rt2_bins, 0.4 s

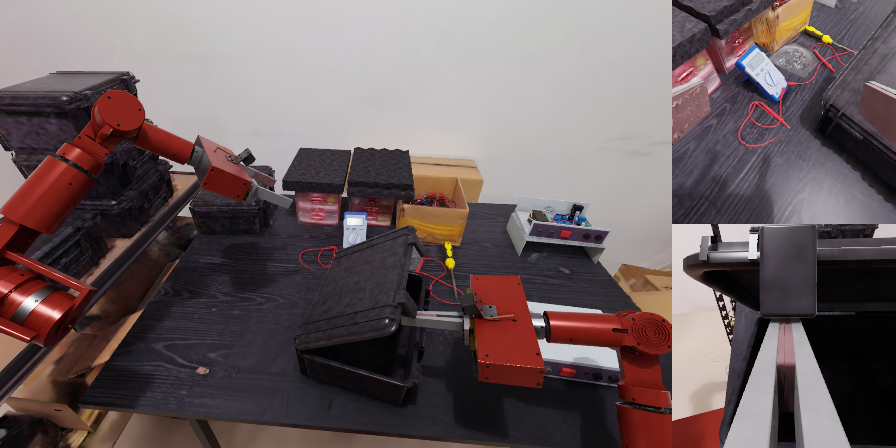R 434 -121 199, 26 94 -23, 96 -27 -2, 0. L 702 122 279, 35 -71 -61, -89 -45 2, 93. Base. Head 0 35. Camera 107 -1 623, 81 0 -59, 0 -100 0

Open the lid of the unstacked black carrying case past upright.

0 142 183 179 129 127 128 255 128 128 128 128 128 128 1 128 128 128 128 128
